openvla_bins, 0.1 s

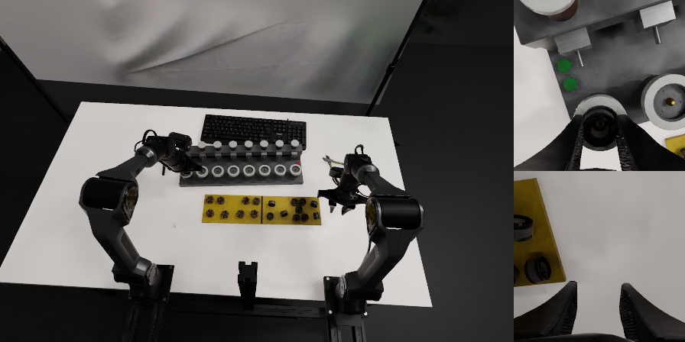R 278 132 982, -5 66 75, 98 16 -8, 33. L -261 -5 1037, 5 29 96, 96 24 -12, 24. Camera 983, 2 -50 -86

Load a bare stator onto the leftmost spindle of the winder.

128 128 128 128 128 128 83 128 128 128 128 128 128 95
